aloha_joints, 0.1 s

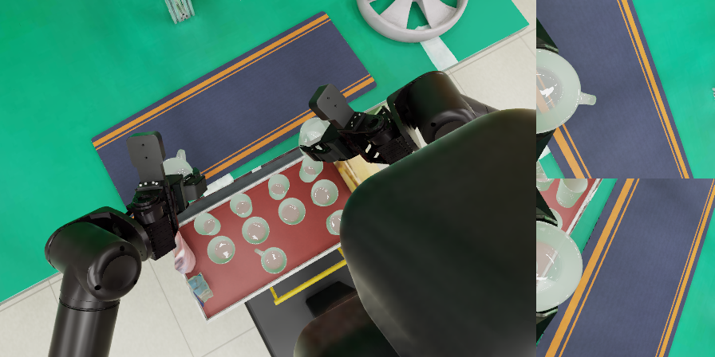R joints 1 -40 31 -132 -70 64 -45, 327 -100 87, 51 28 -81, 48 -88 0, 73. L joints 2 51 -16 -129 82 60 42, 380 207 107, 55 -19 -81, -33 -94 0, 72. Camera 156 105 828, 17 -9 -98, -47 -89 0
[0.041, 0.888, -0.278, -2.250, 1.425, 1.048, 0.737, 0.68, 0.016, -0.696, 0.536, -2.304, -1.222, 1.109, -0.792, 0.68]

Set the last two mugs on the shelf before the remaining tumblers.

[0.212, 0.947, -0.226, -2.352, 1.401, 0.969, 0.742, 0.57, 0.069, -0.705, 0.596, -2.340, -1.158, 1.077, -0.785, 0.57]
